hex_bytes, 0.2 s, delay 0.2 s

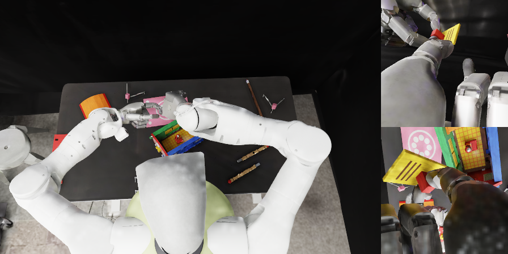R -38 903 389, 15 88 45, 87 10 -49, 10, tips -37 -84 195, -35 -100 194, -20 -74 103, 1 -77 96, 20 -84 87. L -113 952 387, 96 -9 -28, 26 68 68, 24, tips -44 76 198, -42 108 198, -20 74 102, 0 76 96, 18 82 86. Camera 1217, 1 94 33, 100 -1 0

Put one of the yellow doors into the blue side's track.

8168137F37DE79182EFFF80080080080080080080080080080080080080080080085F7D47947BF86F814B88800800800800800800800800800800800800800800800
